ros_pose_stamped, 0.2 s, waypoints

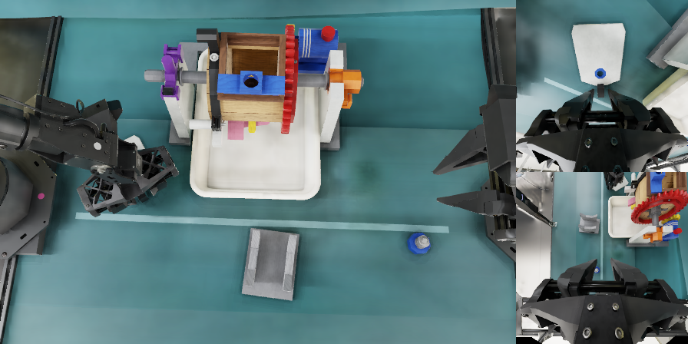R -19 -219 254, 1 57 -82, 100 0 1, 30. L 21 220 17, 0 0 -100, 50 -87 0, 30. Camera -176 0 785, 30 2 -95, 3 -100 -1
right_pose: {position: {x: -0.0186, y: -0.2186, z: 0.2543}, orientation: {x: -0.675, y: -0.674, z: -0.216, w: 0.208}}
right_gripper: {position: 0.0302}
left_pose: {position: {x: 0.0212, y: 0.2199, z: 0.0171}, orientation: {x: -0.966, y: -0.258, z: -0.002, w: 0.001}}
left_gripper: {position: 0.0300}

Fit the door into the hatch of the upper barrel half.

right_pose: {position: {x: -0.0186, y: -0.2186, z: 0.2543}, orientation: {x: -0.675, y: -0.674, z: -0.216, w: 0.209}}
right_gripper: {position: 0.0310}
left_pose: {position: {x: 0.0213, y: 0.2227, z: 0.0154}, orientation: {x: -0.965, y: -0.263, z: -0.001, w: 0.003}}
left_gripper: {position: 0.0311}
